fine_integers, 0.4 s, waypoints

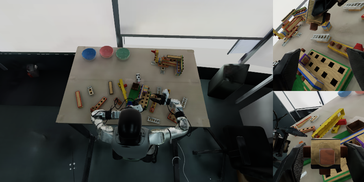R 315 -135 154, 34 93 -11, 83 -35 -44, 53. L 269 -72 134, 61 -77 -20, -74 -46 -50, 64. Camera -180 -18 1139, 48 0 -88, 4 -100 2
31539,-13477,15369,-16708,-6710,-10813,5329,26936,-7239,13438,17135,-14902,18207,6403

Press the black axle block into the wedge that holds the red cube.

31632,-10255,14716,-16479,-6686,-9807,1295,27062,-4726,13836,15657,-15540,20280,6510
